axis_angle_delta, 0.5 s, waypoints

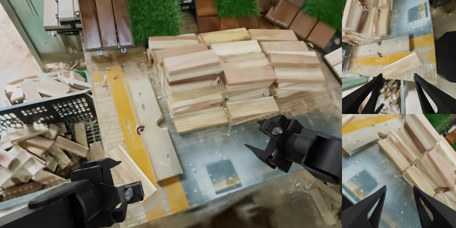R 529 -129 95, 63 29 -72, 69 -63 35, 61. L 490 198 87, 36 -56 -75, -92 -10 -38, 70. Camera 392 173 583, 41 -21 -89, -23 -97 12

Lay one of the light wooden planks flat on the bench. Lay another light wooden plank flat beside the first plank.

right position: 4.2 3.3 -0.2; rotation: -0.59 0.35 0.73 23.3; gripper: 6.3
left position: 2.5 -0.3 -1.0; rotation: 0.49 0.13 -0.86 35.3; gripper: 7.1
